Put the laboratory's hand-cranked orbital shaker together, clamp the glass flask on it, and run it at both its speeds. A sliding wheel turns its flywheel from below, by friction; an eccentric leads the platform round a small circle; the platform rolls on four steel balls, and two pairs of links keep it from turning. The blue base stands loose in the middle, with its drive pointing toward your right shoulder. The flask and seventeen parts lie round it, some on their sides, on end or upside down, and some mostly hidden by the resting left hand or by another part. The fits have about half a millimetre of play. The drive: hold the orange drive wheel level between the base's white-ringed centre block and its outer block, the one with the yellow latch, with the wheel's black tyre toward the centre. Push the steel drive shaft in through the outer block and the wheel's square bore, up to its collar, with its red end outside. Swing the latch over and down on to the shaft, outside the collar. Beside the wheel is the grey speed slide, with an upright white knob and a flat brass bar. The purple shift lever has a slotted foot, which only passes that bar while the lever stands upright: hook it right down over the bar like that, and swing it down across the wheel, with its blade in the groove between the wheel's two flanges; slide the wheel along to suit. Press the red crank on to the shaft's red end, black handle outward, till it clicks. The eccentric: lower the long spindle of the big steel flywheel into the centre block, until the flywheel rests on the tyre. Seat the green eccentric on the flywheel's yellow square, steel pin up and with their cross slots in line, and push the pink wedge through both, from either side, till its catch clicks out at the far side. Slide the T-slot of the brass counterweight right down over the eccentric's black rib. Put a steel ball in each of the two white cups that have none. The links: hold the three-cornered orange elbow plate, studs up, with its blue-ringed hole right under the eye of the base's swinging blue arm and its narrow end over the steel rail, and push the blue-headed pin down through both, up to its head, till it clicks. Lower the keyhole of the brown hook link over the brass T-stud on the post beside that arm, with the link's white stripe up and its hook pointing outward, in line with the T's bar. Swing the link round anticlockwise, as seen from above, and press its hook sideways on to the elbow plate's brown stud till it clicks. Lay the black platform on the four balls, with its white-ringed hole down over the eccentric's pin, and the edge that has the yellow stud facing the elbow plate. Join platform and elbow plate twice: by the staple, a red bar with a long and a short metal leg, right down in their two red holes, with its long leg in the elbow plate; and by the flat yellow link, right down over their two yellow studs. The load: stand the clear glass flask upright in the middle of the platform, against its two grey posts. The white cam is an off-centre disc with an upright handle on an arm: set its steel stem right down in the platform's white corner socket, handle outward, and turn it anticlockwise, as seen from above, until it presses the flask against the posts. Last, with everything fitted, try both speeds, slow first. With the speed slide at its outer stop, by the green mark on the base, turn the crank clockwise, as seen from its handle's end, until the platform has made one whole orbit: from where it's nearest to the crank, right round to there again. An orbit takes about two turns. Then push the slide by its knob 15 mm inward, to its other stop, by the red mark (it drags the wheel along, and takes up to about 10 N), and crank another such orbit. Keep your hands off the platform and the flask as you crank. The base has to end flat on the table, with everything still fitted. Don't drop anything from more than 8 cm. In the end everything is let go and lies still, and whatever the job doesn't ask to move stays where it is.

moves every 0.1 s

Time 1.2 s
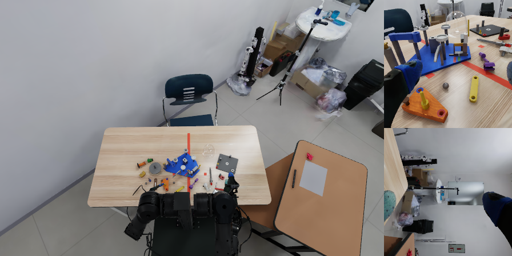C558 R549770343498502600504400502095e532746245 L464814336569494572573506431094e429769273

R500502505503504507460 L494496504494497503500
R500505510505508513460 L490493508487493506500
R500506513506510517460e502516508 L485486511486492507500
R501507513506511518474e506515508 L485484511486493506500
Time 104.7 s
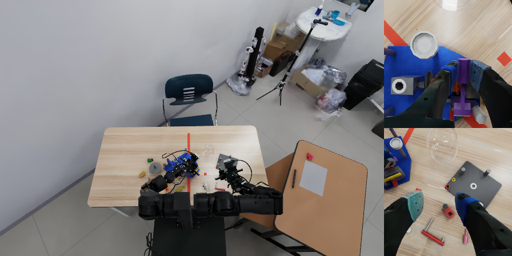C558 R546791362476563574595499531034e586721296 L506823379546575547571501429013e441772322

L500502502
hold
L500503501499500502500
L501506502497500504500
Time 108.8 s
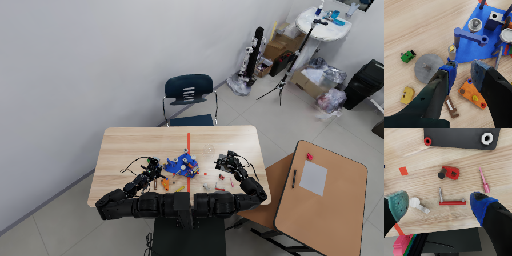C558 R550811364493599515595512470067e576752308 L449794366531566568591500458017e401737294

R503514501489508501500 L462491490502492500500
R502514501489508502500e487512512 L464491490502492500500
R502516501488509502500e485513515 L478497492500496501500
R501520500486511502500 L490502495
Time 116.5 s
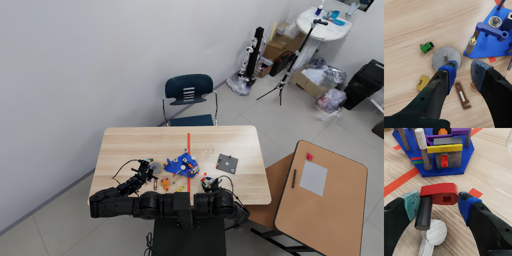C558 R516832356436529571575506566040e559771290 L438790364526564572594501465017e399722294

R495500509503498499490
R494499510503498500490
R494499508
R494500508502499499490
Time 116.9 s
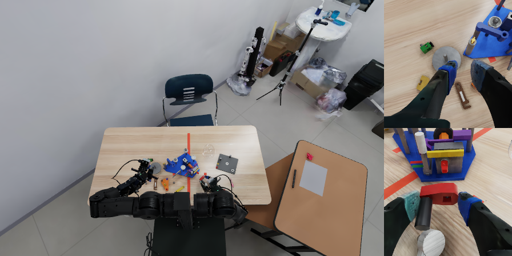C558 R514832358434527571574504567040e558772293 L438790364526564572594501465017e399722294

R494500508502498499490
R495499508
R498499506
R499499504
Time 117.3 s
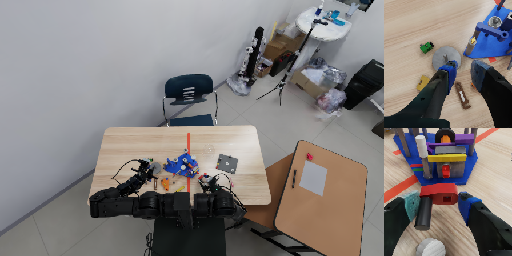C558 R512832360434526570573503568040e556773294 L438790364526564572594501465017e399722294

R500500503
R500499503
R500499503
R500499503
R500499503
R500499502
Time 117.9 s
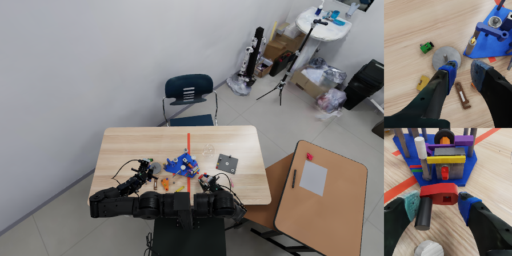C558 R512832361434526570573503568040e556773294 L438790364526564572594501465017e399722294

hold
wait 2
R498500500501499500490
R496500500501498500490
R496501503
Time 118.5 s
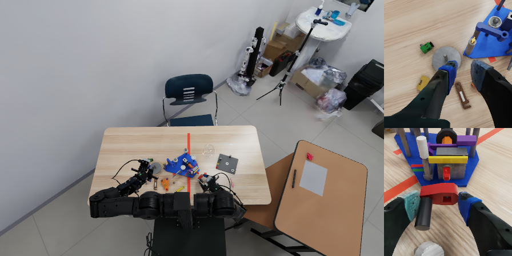C558 R512832361433526569572502569040e556773295 L438790364526564572594501465017e399722294

R495500505
R494500505
R494500504
R497501503
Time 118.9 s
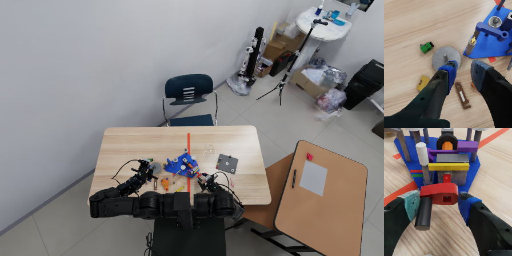C558 R509831363432525569572502570040e555774296 L438790364526564572594501465017e399722294

R499501501
hold
hold
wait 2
R499501500
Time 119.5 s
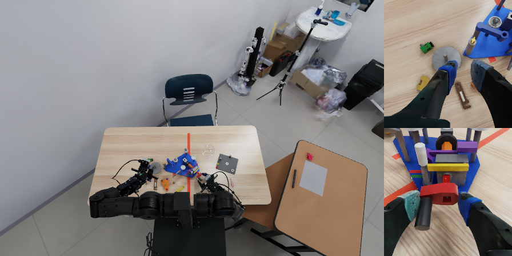C558 R509832363432525569572502569040e555774296 L438790364526564572594501465017e399722294

R498501500
hold
R499499502
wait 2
R498500503
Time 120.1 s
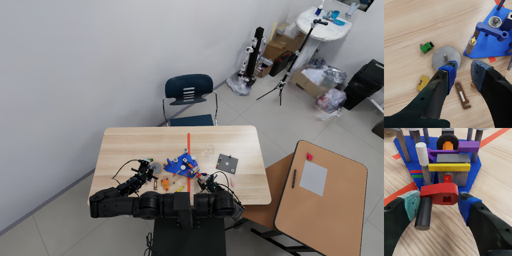C558 R509832363432525569572502570040e554774297 L438790364526564572594501465017e399722294

R497500504
R495500505
R495500505
R496500505
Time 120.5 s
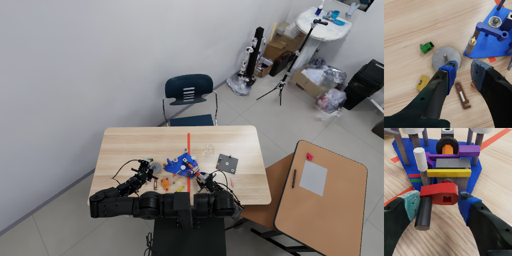C558 R507832365432525569572502569040e553774298 L438790364526564572594501465017e399722294

R496500504
R494500505
R494500505
R496500503
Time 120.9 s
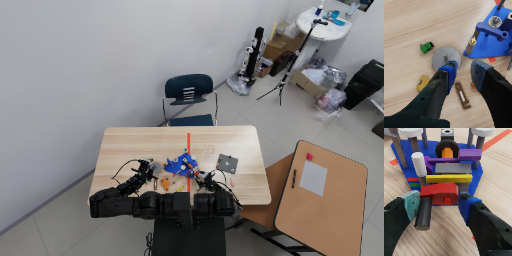C558 R506832366432525569572502569040e552775299 L438790364526564572594501465017e399722294

hold
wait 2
R501500500500500500518
R503499500501501500518
R503499500501501500516
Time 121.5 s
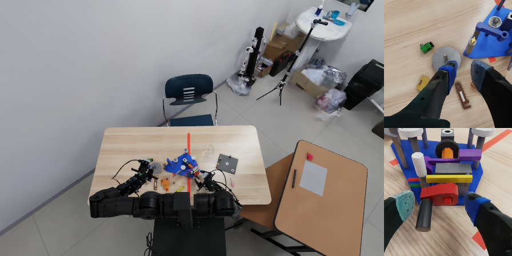C558 R506832366432525569572502569055e552775299 L438790364526564572594501465017e399722294

R503500500
R502500500
R502501500
R502500499
R503500499
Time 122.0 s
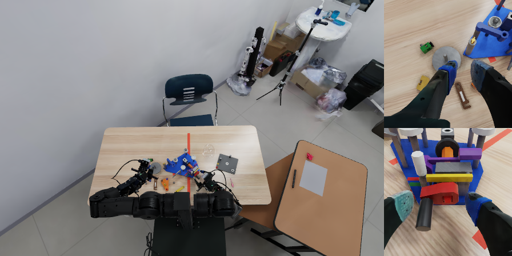C558 R505832366433525569572502569056e552775299 L438790364526564572594501465017e399722294

R503499500
hold
hold
hold
hold
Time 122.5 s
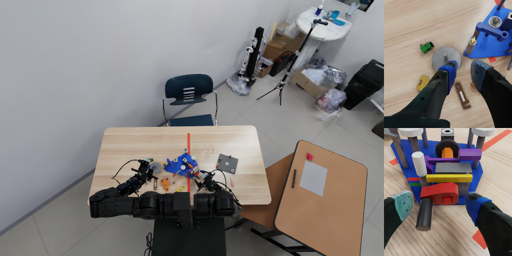C558 R506832366432525569572502569056e552775298 L438790364526564572594501465017e399723294

hold
hold
R510498490499500500500 L501500505495495500520
R520496479498500500500 L501500511490490499520
R523486479496502498500 L503498515491489497512
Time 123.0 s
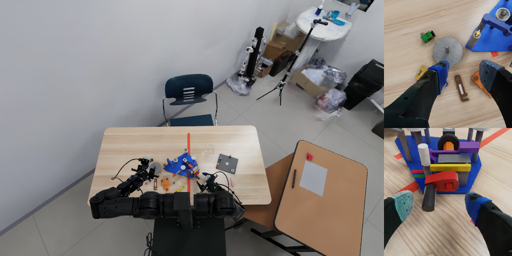C558 R511831361433527569572502569056e557772294 L437792364520572566596498474035e399727294

R519473487496504497500 L502500514492490497500
R511469493498504499500 L500502510493492498500
R512470495497504499500 L500503510493492498500
R515470495496505498500 L499505510492492499500
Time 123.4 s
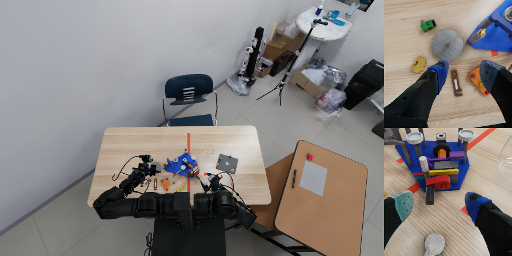C558 R517820358438532572577503564056e567764286 L437795366514581557599493486036e400737295

R515468498497504497500 L501504510492493499500
R516471498495505497500 L501505511492492498500
R519471500495506497500e517475489 L501508510491492498500e511530513
R519472500495506497500e515475491 L501508509492492499500e512527513
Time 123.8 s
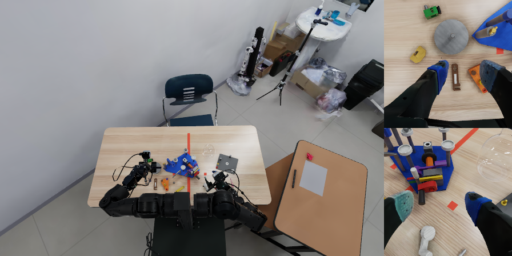C558 R525808358446540574582503557056e575754282 L436799368508588546600492498036e403746299

R520474502494506497500 L502508510492491498500
R523474503493507496500 L502508511491492498500
R523476505494507495500 L501507512492492499500
R523478505493508495500 L501507513491491499500
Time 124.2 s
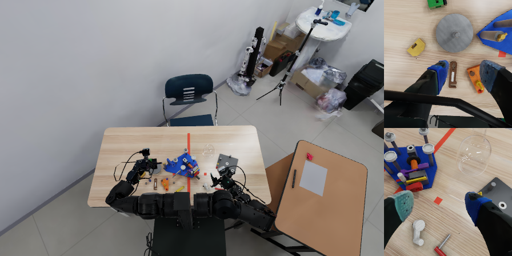C558 R535798360457549576588503547056e581742282 L435803371504594535599492511036e407752305

R526480506491510494500 L500509513489490499500
R518485505493507495500 L502507512493493499500
R515490503493507495500e502488499 L502508513492492499500
R520493502490511494500e500496494 L500514511488490499500
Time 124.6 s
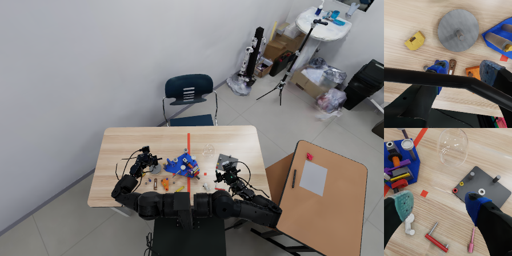C558 R543793362471561574593500536056e584733285 L433808374501598520597494525036e412755313

R514493503494508497500 L500517513487488499500
R503497501 L503516512488489499500
R500502498 L504509509492493499500
R500502498 L505508506496496499500
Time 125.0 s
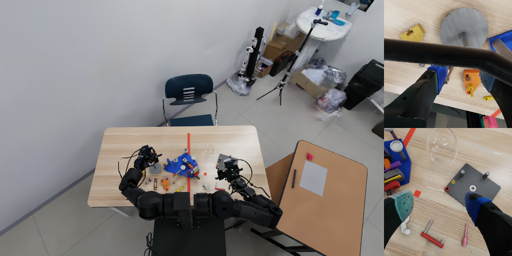C558 R546790363476562574595499531056e584733284 L433814377500600505592498538036e418757322

R500502499 L503509505498498499500
R500502499 L502511502498498500500
L502508503498499500500
L502507503
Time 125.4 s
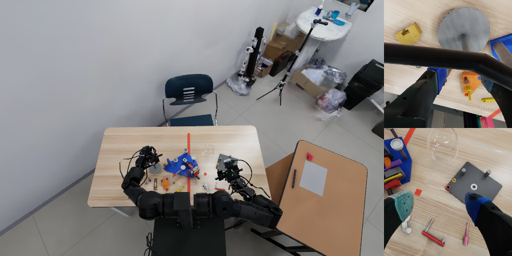C558 R545791363476563574595500531056e584733284 L433818377500600501591499541036e421758324

L502506503499499500500
L502506503
L502506503499499500500
L501504503
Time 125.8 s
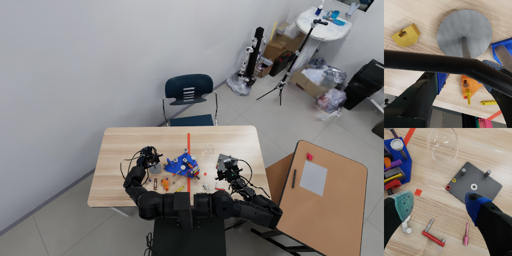C558 R545791363476563574595500531056e584733284 L433821377501600499591500542036e423759325

L501501503
L501499503
L501498503
L501498503
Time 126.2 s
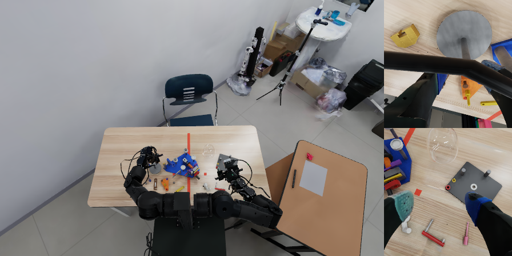C558 R545791363476563574595500531056e584733284 L433821378501600500591500542036e423759325

L501499502
hold
hold
hold
L501508500500500500489
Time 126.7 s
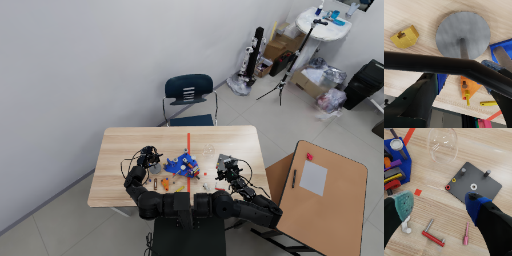C558 R545791363476563574595500531056e584733284 L433821378500600500591500542034e424759326

L501514499501500501489
L502516497500499501493
L502514496
L502513496
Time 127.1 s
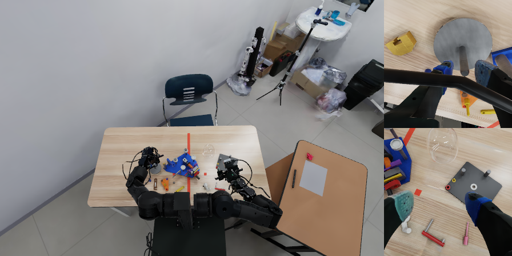C558 R545791363476563574595500531056e584733284 L434826379499600502591500542025e426760326

L502511497
L502510497
L501510497
L501508497
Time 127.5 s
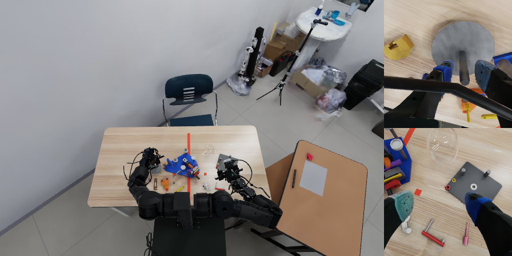C558 R545791363476563574595500531056e584733284 L434829379499600501591501542025e427761327

L501507496
L501507497
L501506497499500499474
L501504497499500499474
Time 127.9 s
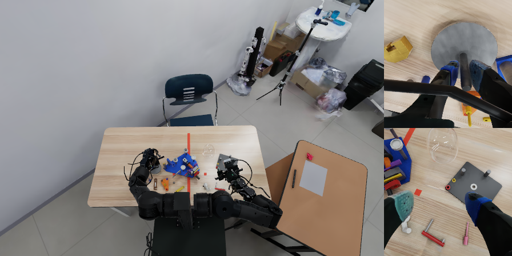C558 R545791363476563574595500531056e584733284 L434830379499600501591501542011e428762327

L501502497500500499487
L500502497500499500490
L499502497499499500490
L500503497499499500490
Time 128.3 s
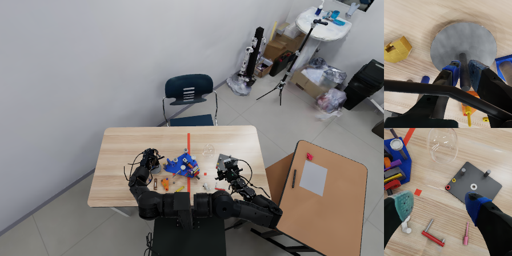C558 R545791363476563574595500531056e584733284 L434830379499600501591501542010e428762327

L500502498
L500502498
L500502498
L500501498
hold
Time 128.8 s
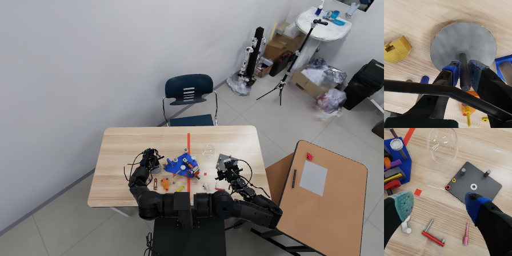C558 R545791363476563574595500531056e584733284 L434830379499600502591500542010e428762326

hold
R494496502496499505484 L498488498501500499490
R488493504492498511484 L495475498
R483492504491497513490 L489472500509504497490
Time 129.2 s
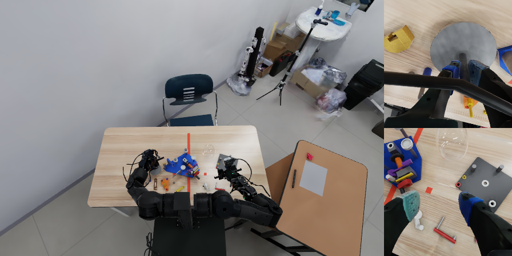C558 R542790362468566568594513531042e584733286 L434827376501600502591499541010e424762323

R481495501490498513500 L484475506517506495490
R478496498488498513500 L485480501519507494490
R476496496487499514500e499511507 L486484493516506494490
R475494498488499513500e491541494 L492484493516506493490
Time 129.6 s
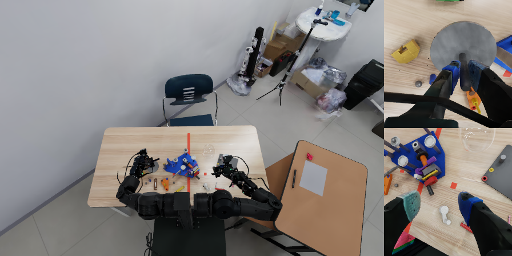C558 R533790361455571554589536528041e584734291 L430820376512596525593481530010e415760311

R471491501490499516500 L493484494516506494490
R469488504491499516500 L496483494517506494490
R470490502490500515500 L498483493517507494490e494500466
R468491502490500515500 L500484492517507494490e498502467
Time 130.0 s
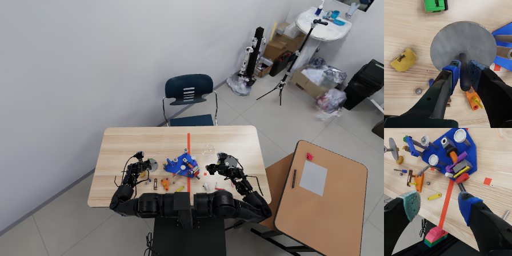C558 R521787360440567543579557521041e577753290 L430813374524586546593467515010e411759299

R468492502489500515500 L503486492516506493490
R468493502489499515500e471534514 L509488490515507492490
R468493501489499515500 L509486492516506493490
R468495502489500514500 L510484493517506494490e508506474
